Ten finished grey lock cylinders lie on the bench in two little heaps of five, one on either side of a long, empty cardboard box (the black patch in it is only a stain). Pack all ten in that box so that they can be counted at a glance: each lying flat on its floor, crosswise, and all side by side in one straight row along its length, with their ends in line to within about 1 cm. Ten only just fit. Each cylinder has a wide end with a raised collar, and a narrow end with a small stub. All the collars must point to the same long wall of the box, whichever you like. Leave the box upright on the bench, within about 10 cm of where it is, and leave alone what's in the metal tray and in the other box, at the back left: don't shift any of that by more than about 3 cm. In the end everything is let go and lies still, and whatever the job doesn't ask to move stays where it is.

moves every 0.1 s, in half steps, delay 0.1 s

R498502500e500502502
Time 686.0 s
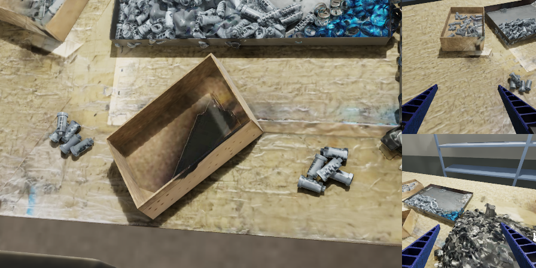C568 R556615293469528591595503532104e559613171 L354645310538558572589498454104e328610196

R490506503499498506500e503506506
R481512509498496512500e506514513
R472516514494494517500e509520521
R460520517492490519500e512524529
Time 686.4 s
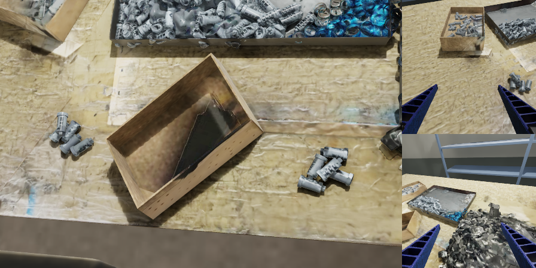C568 R553616294465527590594509533104e560615172 L354645310538558572589498454104e328610196

R446524521491488523500e515528534
R436528523488486528500e514532543
R425528524486482528500e515532550
R415528526484480528500e516532558
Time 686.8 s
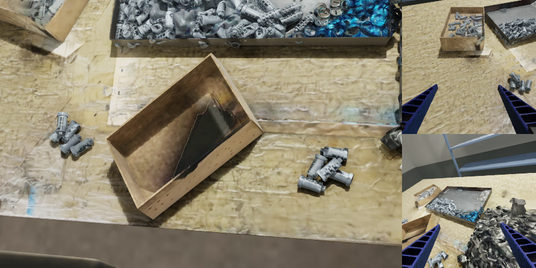C568 R541622298452527584587529540104e562621180 L354645310538558572589498454104e328610196

R404528523479478527500e515532565
R395526518477476525500e514528571
R389524513475474524500e510524577
R384526506470472520500e509518584
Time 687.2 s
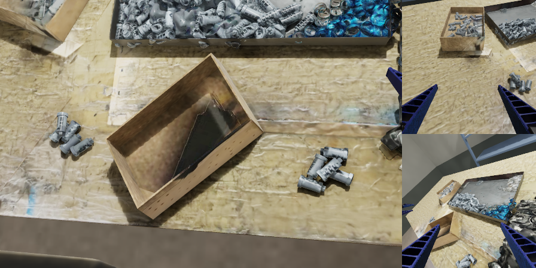C568 R520628302434528570572553546104e565627194 L354645310538558572589498454104e328610196

R383526498468470514500e508510588
R386526489467470508500e504504590
R391528482464472503500e500496591
R398530475463472497500e496486591
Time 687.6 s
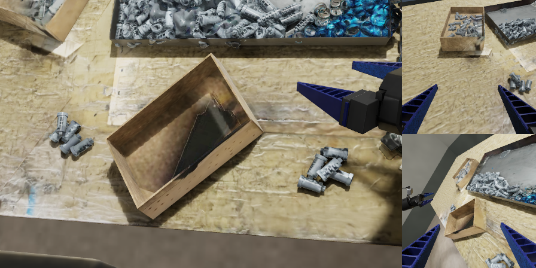C568 R496634300419536547556571543104e566629212 L354645310538558572589498454104e328610196

R409532468464474489500e494478590
R423536464463478481500e491470586
R439538464465482477500e489462582
R457542465468486472500e486456575
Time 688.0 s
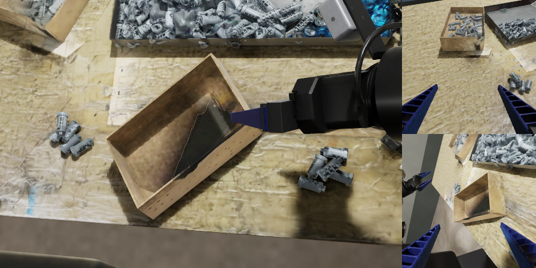C568 R478641293418553520557576531104e565624231 L354645310538558572589498454104e328610196

R473544467471492466500e483452569
R490540471473496461500e482446563
R505538475476500459500e481442555
R520534485480506458500e480440547
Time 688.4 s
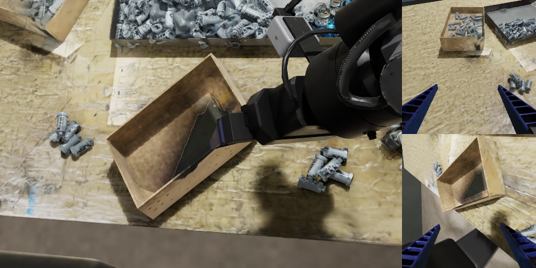C568 R474650286434575502574565517104e561614244 L354645310538558572589498454104e328610196

R531530490484508458500e481440539
R540524497488512457500e480440533
R546518500490516459500e481442525
R551512505495518460500e482444519
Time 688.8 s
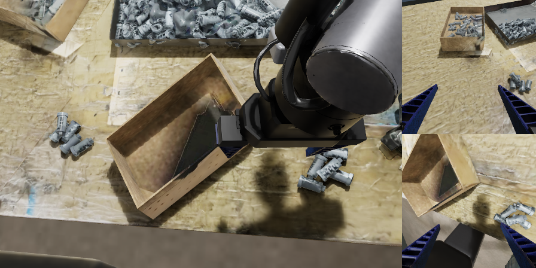C568 R481656284460591497591541503104e557602252 L354645310538558572589498454104e328610196

R556506509497518464500e483448512
R554500509498518468500e485452508
R550496511500520470500e487458506
R546494510502518473500e488464504
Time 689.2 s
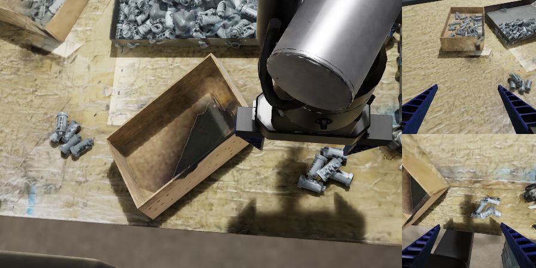C568 R492657285484599498598516489104e554591255 L354645310538558572589498454104e328610196

R540492509503514479500e492470499
R533492508502512484500e494476499
R523494505502510488500e494482499
R515496504501506494500e498490498
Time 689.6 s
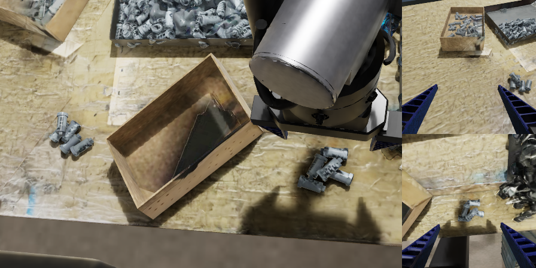C568 R499655287498600500598502479104e553586255 L354645310538558572589498454104e328610196

R506498501e500496500
hold
hold
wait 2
R502532500500496498460 L508502499496492503460
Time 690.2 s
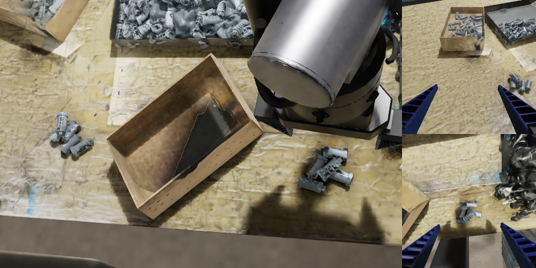C568 R500655287500600501597501477104e552585255 L354645310538558572589498454104e328609196

R502564500500494498460 L514504496493484507460
R499580494498494498460 L525504493489484510460
R499578496498494500475 L529506492487484508475
R497562494498496500488 L533508492483482506488
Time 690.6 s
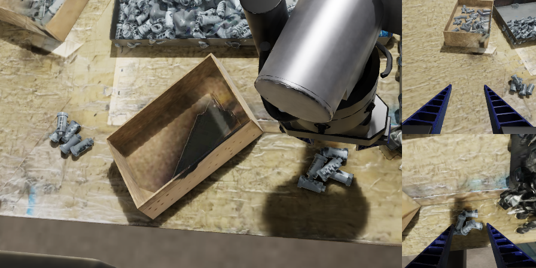C568 R501667288501600501598500480052e553589256 L356646309527564572594499466052e328603196

R499548494 L537508491481480507500
R498532498 L541508490479478509500
R499522496 L543510488477474507500
R498512498500500500460 L545510488476474505500
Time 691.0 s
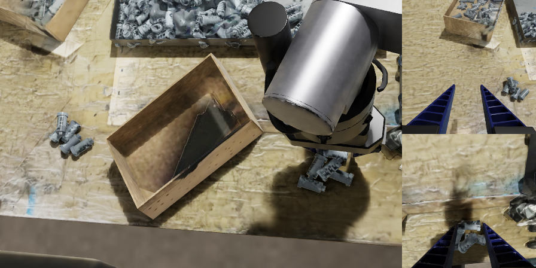C568 R501676288501600501598499481045e553593257 L364648308511575565599498485045e326593207

R498506498500500500460 L545508490476474503500
R498502498500500502466 L545506490474472503500
R498502498500500502466 L545508490474468501500
R498470498500500500466 L546508494475468497500
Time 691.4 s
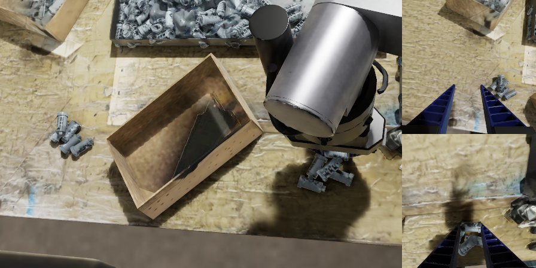C568 R501676287501600501598500481035e553593257 L373651304497587549600499509045e328582228

R498436498 L545508492473470496500
R497416506502512502490 L541506492475470495500
R497416506502526502490 L542506494477468493500
R471436522504540499490 L542506494477468491500
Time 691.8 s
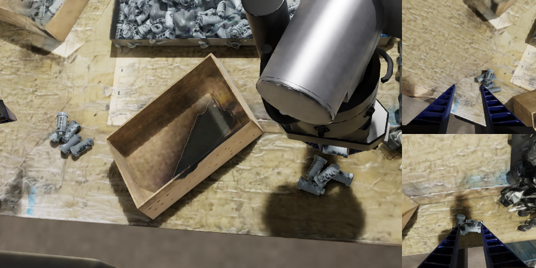C568 R500664287501600500597499475035e552588257 L383653302491595529595499532045e336574246

R440456536506548497490 L540506495479470491500
R409478544508550497490 L536516495481472490500
R394494555510554497490 L533526493483474490500
R389500557507550495490 L529536492485478490500
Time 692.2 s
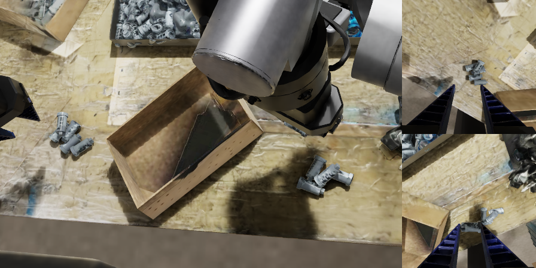C568 R486656294503600504580499440035e541584264 L392656300493599512585499552045e343572256

R389500557507548493490e380482552 L526542495485480492500
R408500549505540493490e394482534 L520538495487482494500
R429498540503532496490 L518532496491486493500
R465498523502518498490 L510518497496492497500
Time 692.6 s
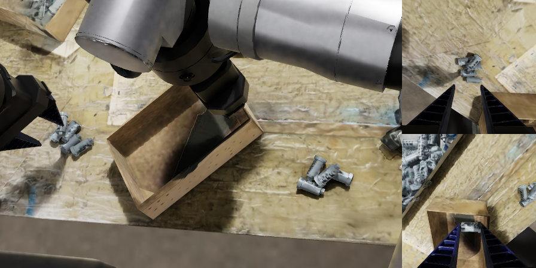C568 R465656305509599506556499417035e520582274 L397663299499600502577500563045e347573261

R491500507 L500506498
hold
hold
hold
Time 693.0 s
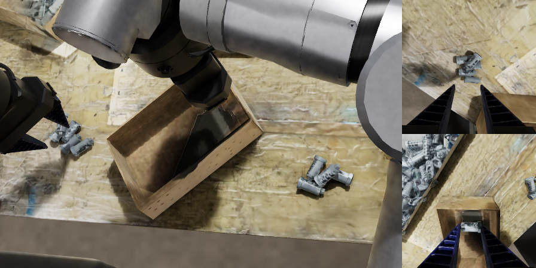C568 R462656307510599506552500415035e515583275 L398665299499600501576500565045e347574262

R500528500 L498526498
R500556502 L496552499500498500500
R502570498 L497556492
R500568500 L499546494
R502556500 L499530496
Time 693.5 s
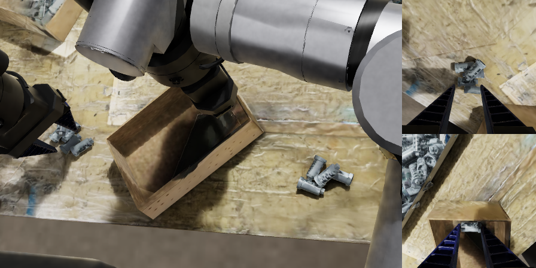C568 R462667308510599506552500415035e515587276 L397673299500600501575499566045e348576264

R502546498 L499520496
R504532499 L500510498498500500460
R504522499 L500506498498500500460
R502510502 L500502500500500500466
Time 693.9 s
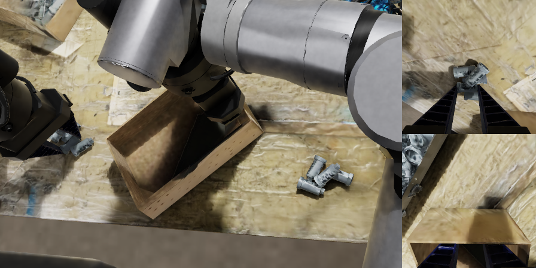C568 R463675308510599506552500415035e515591277 L397677299500600500575500566035e348577265

R502504500 L500500498500500500466
R500504500500500500514 L500468498500500500466
R500504500500500500511 L500434498
R498470498500500500508 L505416505502488498490
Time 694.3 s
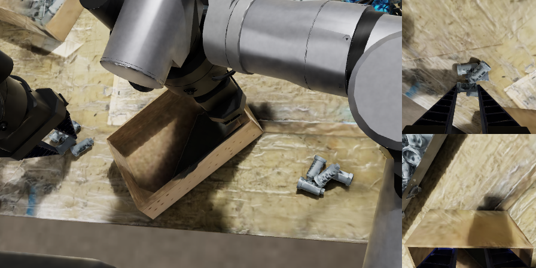C568 R463676308510599506552500415040e515591277 L397673298499600499575501566035e348576264

R495436495 L505414505502474498490
R494414501 L518434500504460499490
R496412501 L532456496504450501490
R517436490501522504500 L546478484503446504490
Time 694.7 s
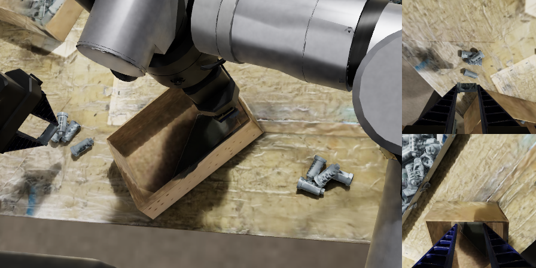C568 R463663307511599505552499415045e516586276 L399658298499600500556500583035e347571260

R537464475501544504500 L556492478503440504490
R561486456499564504500 L563500473501438504490
R571496444499580506500 L567500473501436506490
R584510436501588506500 L569500473501438506490
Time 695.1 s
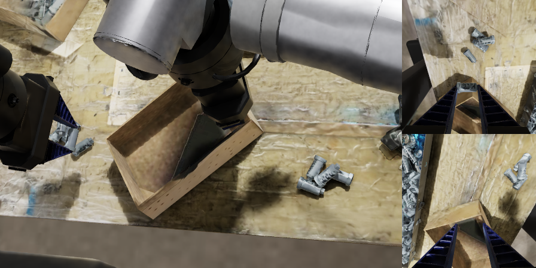C568 R472656301508600501514500401045e528580270 L411656294496600500510500600035e355566264

R587520430501592506500 L569500473501440504490
R583530430501588506500 L563500473499444504490
R580536435503584506500 L557500476499448504490
R566534447503566504500 L547498486501458504490
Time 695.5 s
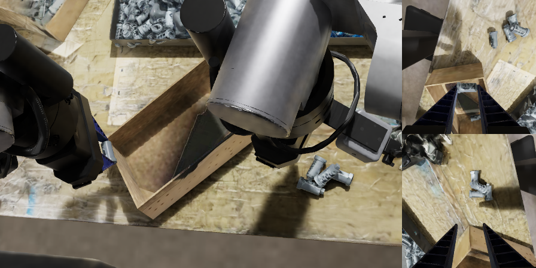C568 R489660289503600499446501416045e548578257 L425656288493600497464500593035e369561268

R550528455501550504500 L537498489500468502490
R525516474500528502500 L519500493500484500490
R507506491 L506500499
hold
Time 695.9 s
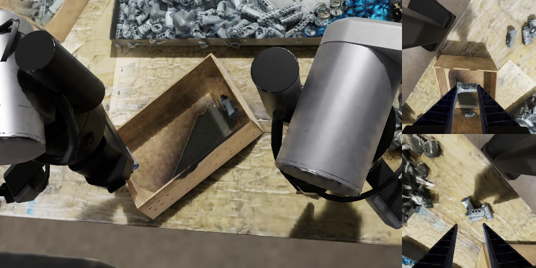C568 R498664282501600500423501437045e557579247 L431656286492600496447500585035e376559270

hold
hold
R498502498496476497478 L500526498
R497504496491454491478 L499554496
R497506496488434485489 L493568491
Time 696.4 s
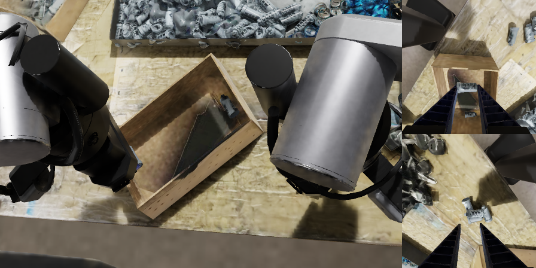C568 R498665282504600497432501427029e555579249 L431660286493600496447500585035e377560270

R496506497487418482500 L495566491
R494504499493408475500 L495556493
R494504501496402472500 L493546493
R493504495499406474500 L493532493
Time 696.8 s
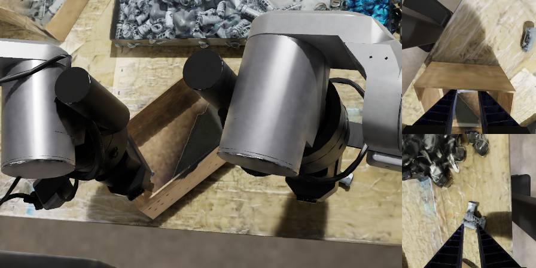C568 R497667281522597499490501401023e546580259 L431672286493600496447500585035e380563274

R495506495503412475500 L493520491e494520513
R497504496506428481500 L495510495e489520510
R497504494506442485500 L499504496
R499506496503470492500 L502500498500500500514
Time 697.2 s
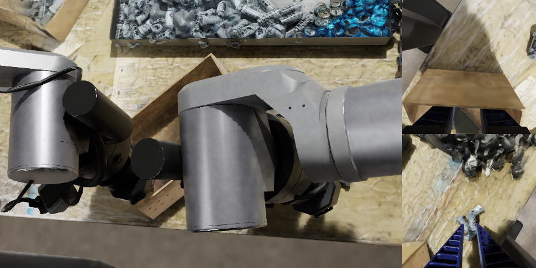C568 R496668280533593518548500412023e538579265 L429676285492600496447500585035e379566276

R499508496500492498500 L500500498500500500510
R506518503 L502466502500500500508
R511528505 L507432505
R512526502 L509416509
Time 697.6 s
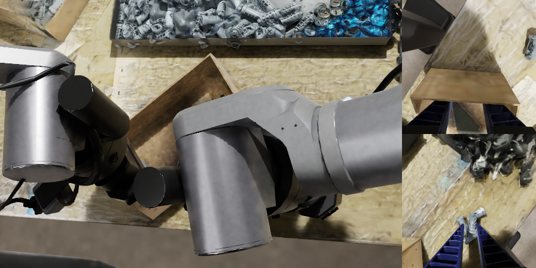C568 R497670280533592522555500417023e538580266 L429671284492600495447500585045e378565275

R508520503 L505414505
R504510501500502500477 L484440514502512498500
R502504500500500500477 L463466523502524498500
R500500498500500500487 L437486529502530498500
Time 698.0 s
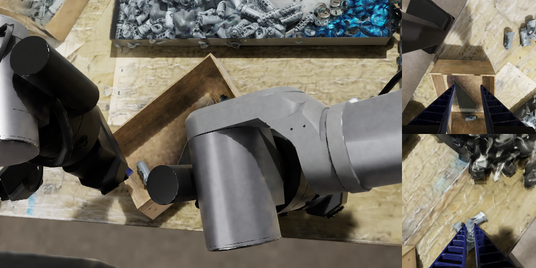C568 R498674281533592522555500416014e538582266 L427657286492600496453500588045e372561270

R500500498500500500488 L426496534502536498500
R500472498500500500488 L417502531500544498500
R500444498 L418502533500548498500
R499428506502480500490 L431502529500550498500
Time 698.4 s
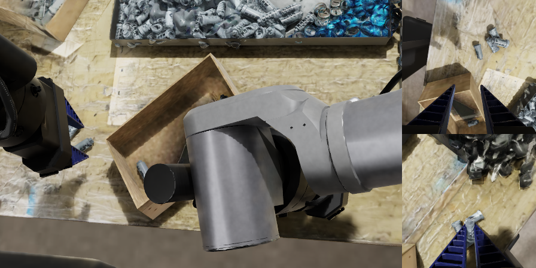C568 R499670280534592521555499416014e539580265 L411656294493600499483500599045e358565265

R497428506502462500490 L445502524500554498500
R474446516497446506490 L471502512499556496500
R451462527491432509490 L493500505499556496500
R426480538485424512490 L500498502499558496500
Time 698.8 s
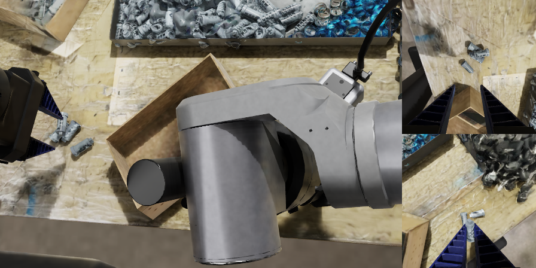C568 R495658282523593529580499440014e542575260 L402656297495600501526500597045e350569262

R409494544479420511490 L500498502499558496500
R400500550475418507490 L500508500498554498500
R394500553473418506490 L500516500498550498500
R398500552472426502490 L500528500498544498500
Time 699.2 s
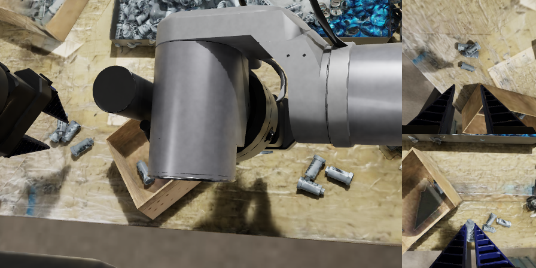C568 R476656292501598520600498501014e535578266 L402657297498600501564500577045e350570262

R406500551475432495490 L502534502500540498500
R425498542481446494490 L502530500500534498500
R438496535485460496490 L499526496498526500500
R468496518494480497490 L500516498498514500500
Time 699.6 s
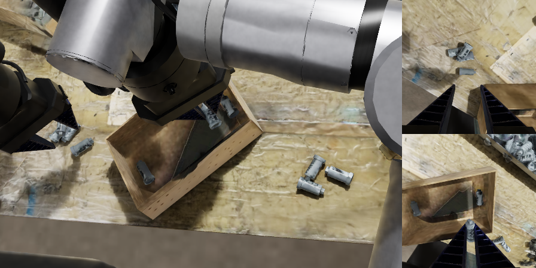C568 R459657301500600502587499548014e515584276 L403663297500600501583500555045e350573264

R491496505 L500506498
R500496502
hold
hold
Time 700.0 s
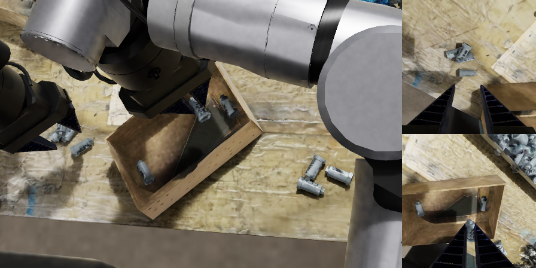C568 R456657302500600501585499553014e509585277 L403665297500600500585500552045e350574265

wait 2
R498526502 L500526500
R497554506 L498552498
R499570504 L495554493
R497568504 L497544494
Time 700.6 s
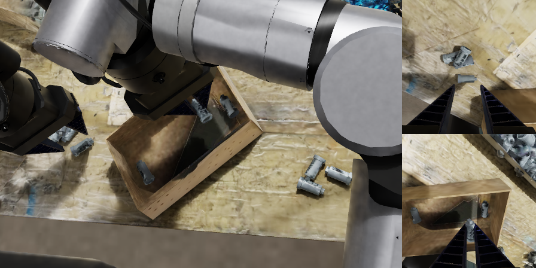C568 R456663304500600501585499553014e508588278 L403671297500600501585499552045e350575266

R498558502 L500530498
R502548500 L500520498
R502532500 L500510500500502500460
R502522498 L500504500500502500460
